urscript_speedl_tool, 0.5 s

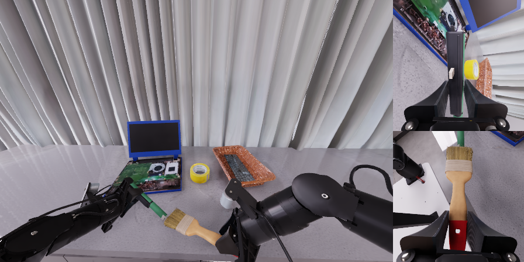R 60 336 149, -64 77 6, 46 31 83, 27. L -209 349 277, 34 48 81, 43 -84 32, 23. Camera 472, 0 37 93, 100 0 0

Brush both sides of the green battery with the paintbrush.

speedl(in_tool([0.136, 0.151, 0.021, -0.73, 0.06, 0.35]), a=5) # right
rq_move(255) # right
speedl(in_tool([0.000, 0.000, 0.000, 0.00, 0.00, 0.00]), a=5) # left
rq_move(255) # left
